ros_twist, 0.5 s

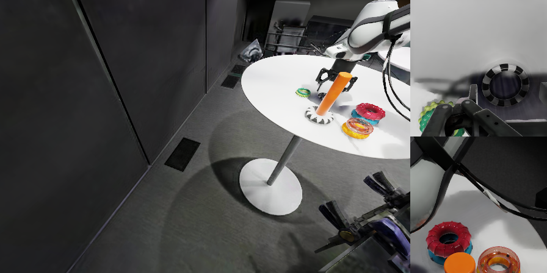R 660 -304 21, -2 1 -100, -96 -30 2, 77. Camera 282 521 452, 62 -29 -73, -42 -91 0

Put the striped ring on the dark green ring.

twist: {linear: {x: -0.001, y: 0.000, z: -0.016}, angular: {x: 0.00, y: 0.00, z: 0.00}}
gripper: {position: 0.076}
